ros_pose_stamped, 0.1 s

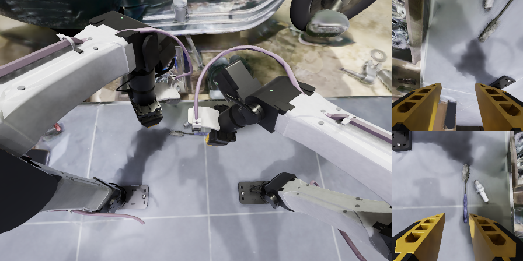R 186 -50 277, -3 44 -90, 100 -4 -5, 38. L 248 138 295, -11 20 -97, -90 -44 1, 55. Camera 57 2 734, 28 -3 -96, -3 -100 2
right_pose: {position: {x: 0.1861, y: -0.0498, z: 0.2775}, orientation: {x: -0.706, y: -0.671, z: -0.146, w: 0.174}}
right_gripper: {position: 0.0382}
left_pose: {position: {x: 0.2483, y: 0.1385, z: 0.2945}, orientation: {x: -0.842, y: 0.528, z: 0.098, w: 0.057}}
left_gripper: {position: 0.0548}

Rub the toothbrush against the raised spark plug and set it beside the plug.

right_pose: {position: {x: 0.1916, y: -0.0478, z: 0.2934}, orientation: {x: -0.699, y: -0.675, z: -0.165, w: 0.170}}
right_gripper: {position: 0.0376}
left_pose: {position: {x: 0.2484, y: 0.1384, z: 0.2943}, orientation: {x: -0.842, y: 0.528, z: 0.098, w: 0.056}}
left_gripper: {position: 0.0553}
